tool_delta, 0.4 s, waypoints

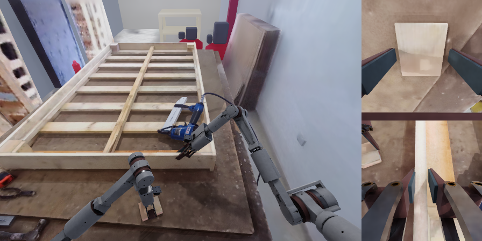R -10 627 501, -61 79 1, 1 0 100, 19. L -129 723 309, 1 100 0, 38 0 -93, 78. Base. Head 0 40. Camera 743, 0 64 77, 100 1 0

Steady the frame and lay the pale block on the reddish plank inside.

R500500500500500500481 L499499512500500500499 B500500500 E500499
